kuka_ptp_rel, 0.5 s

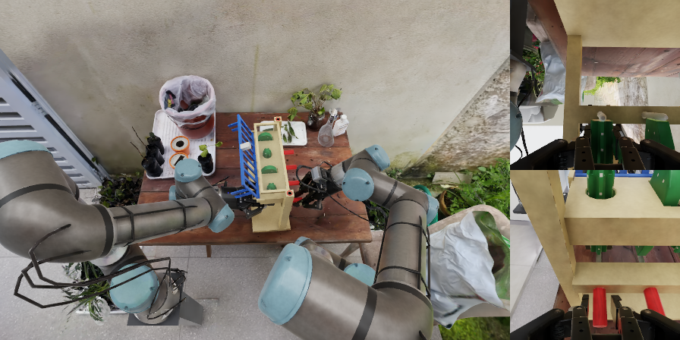R joints 59 -113 139 -89 -59 47, 291 -162 144, -5 64 -76, 100 7 -1, 30. L joints 39 -89 135 -34 -235 -173, 283 -72 167, 7 -98 -18, 100 7 0, 27. Camera -134 -17 1036, 52 0 -85, 0 -100 0

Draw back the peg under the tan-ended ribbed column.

R: PTP_REL {A1 0.04, A2 -0.32, A3 0.13, A4 -0.29, A5 -0.05, A6 0.07}
R: GRIP(0.1)
L: PTP_REL {A1 0.05, A2 -0.07, A3 -0.09, A4 0.15, A5 0.06, A6 0.03}
L: GRIP(25.9)
